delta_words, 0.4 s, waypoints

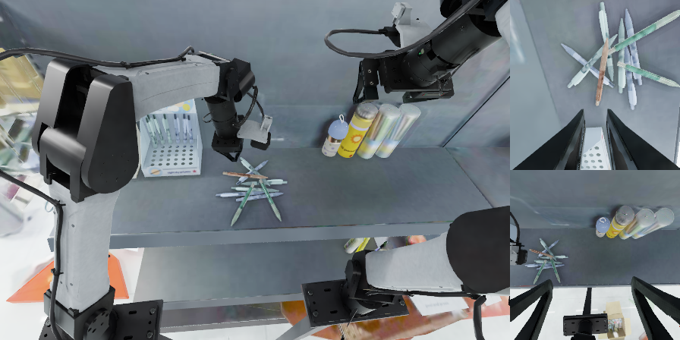R 251 248 389, -5 87 49, 99 0 10, 98. L -29 468 439, 16 98 9, -8 10 -99, 28. Camera 565, 4 77 63, 100 -5 0

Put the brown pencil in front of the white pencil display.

L right 24 down 33 away 1 tipnear 2 cw 7 tipright 1 close 1
